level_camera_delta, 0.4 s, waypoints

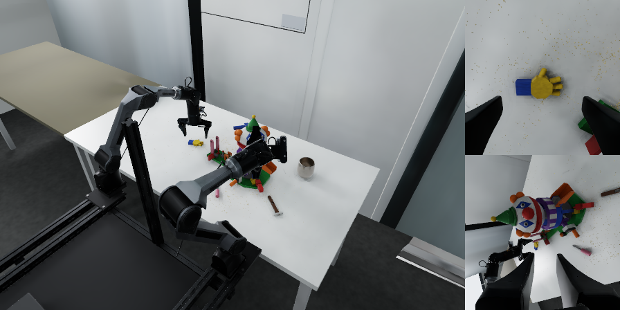R 76 651 808, 0 63 77, 0 77 -63, 25. L -175 887 1240, 1 100 -1, 98 -1 -18, 99. Camera 948, 0 63 77, 100 -1 0

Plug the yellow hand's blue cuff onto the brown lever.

R500500500 L499544502500498502501
